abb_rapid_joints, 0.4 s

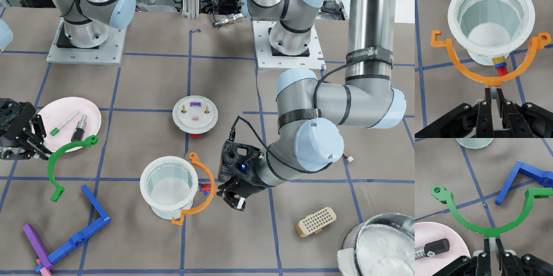R joints 65 -80 118 -127 -67 -97, 529 -356 107, 13 38 -92, 94 -33 0, 12. L joints -94 -120 -89 -63 66 97, 627 91 119, -6 -41 -91, -99 16 -1, 11. Camera 876 14 801, -50 5 -86, 1 100 5
T_ROB_R: MoveAbsJ [64.9,-79.7,118.2,-127.0,-66.6,-97.4], vmax, fine, tool0;
T_ROB_R: g_MoveTo 11.7;
T_ROB_L: MoveAbsJ [-93.6,-119.7,-89.4,-63.1,65.6,97.0], vmax, fine, tool0;
T_ROB_L: g_MoveTo 11.5;

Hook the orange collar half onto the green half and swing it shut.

T_ROB_R: MoveAbsJ [81.8,-72.0,110.0,-130.7,-65.3,-86.8], vmax, fine, tool0;
T_ROB_R: g_MoveTo 0.4;
T_ROB_L: g_MoveTo 0.0;
